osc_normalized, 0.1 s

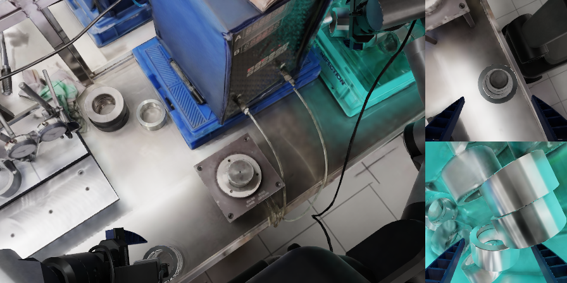R 468 -625 70, 39 -25 -88, -74 49 -47, 89. L 225 126 167, -17 -39 -91, -92 40 0, 93. Camera 182 -7 923, 23 -15 -96, -55 -83 0

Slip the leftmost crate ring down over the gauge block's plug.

[0.006, -0.001, -0.011, 0.000, 0.000, 0.000, -0.72, 0.000, 0.000, 0.000, 0.000, 0.000, 0.000, -0.84]
